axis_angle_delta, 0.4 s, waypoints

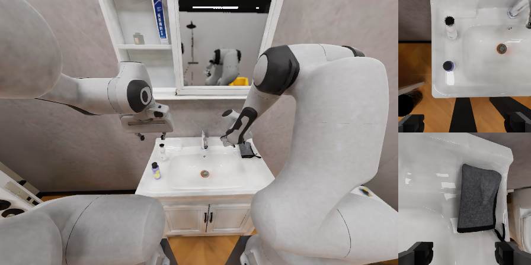R 557 -279 71, 7 -44 -90, -5 -90 44, 60. L 333 216 304, 2 -1 -100, 1 -100 1, 78. Camera -98 25 612, 83 -3 -55, -3 -100 0

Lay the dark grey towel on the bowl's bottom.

right position: 0.7 -0.3 -1.1; rotation: -0.97 -0.06 -0.24 2.3; gripper: 5.9
